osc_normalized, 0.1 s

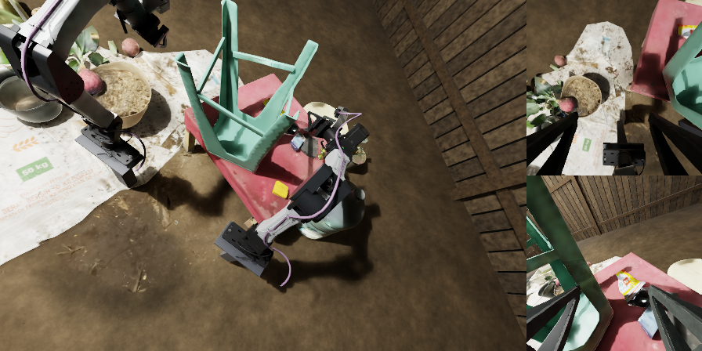R 503 -230 631, 59 77 -24, 70 -64 -32, 90. L 277 352 682, 48 1 -88, 0 -100 -1, 90. Camera -200 -163 1264, 48 -4 -88, 52 -79 32

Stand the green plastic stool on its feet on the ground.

[-0.013, 0.038, -0.030, 0.019, -0.042, 0.083, -1.00, 0.000, 0.000, 0.000, 0.000, 0.000, 0.000, -1.00]
